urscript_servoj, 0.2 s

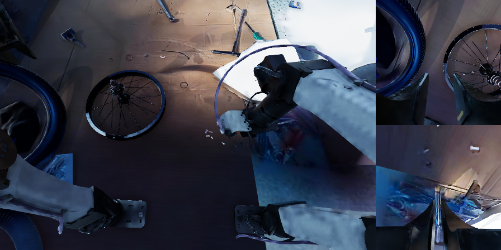R joints 9 89 61 -64 -11 -101, 253 -191 70, -8 18 -98, 94 34 -1, 8. L joints 29 106 117 -72 -1 0, 359 430 253, 43 25 -87, 49 -87 -1, 35. Camera 59 0 559, 39 3 -92, 4 -100 -1
servoj([0.1614, 1.5601, 1.0659, -1.1225, -0.1945, -1.7609]) # right
rq_move(232) # right
servoj([0.5061, 1.8465, 2.0477, -1.2488, -0.0108, -0.0073]) # left
rq_move(152) # left

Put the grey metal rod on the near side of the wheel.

servoj([0.2481, 1.5535, 1.0704, -1.1084, -0.1872, -1.6617]) # right
rq_move(255) # right
rq_move(151) # left
